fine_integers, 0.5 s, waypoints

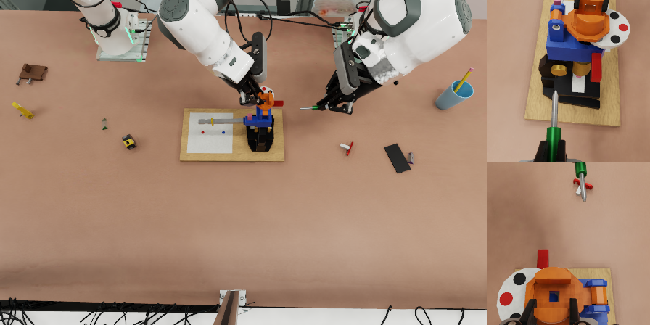R 408 67 264, 1 51 -86, 100 -1 1, 31. L 435 251 269, 2 -49 -87, -100 -7 2, 12. Camera 840 27 936, -32 0 -95, -1 100 0
40798,6731,26422,-19265,-19152,-5361,3110,43507,25060,26855,20110,-18604,5026,1204

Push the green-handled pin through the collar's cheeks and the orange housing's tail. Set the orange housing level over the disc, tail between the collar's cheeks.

40742,6675,26426,-19266,-19144,-5355,43,44709,19533,25922,19690,-18963,4861,0
